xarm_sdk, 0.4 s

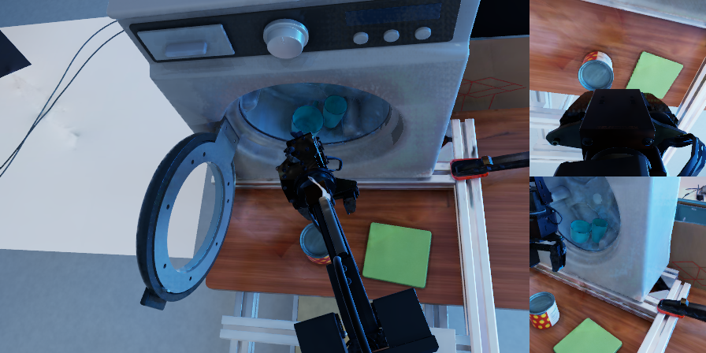R 218 82 161, -13 -10 -99, 21 -98 7, 50. Camera -1 -2 824, 36 26 -90, 11 -97 -23
arm.set_servo_cartesian([217.9, 81.5, 160.8, 176.0, 8.7, 11.5])
arm.set_gripper_position(850)

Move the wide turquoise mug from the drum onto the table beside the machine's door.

arm.set_servo_cartesian([244.1, 92.9, 170.8, 179.5, 0.0, 12.9])
arm.set_gripper_position(691)
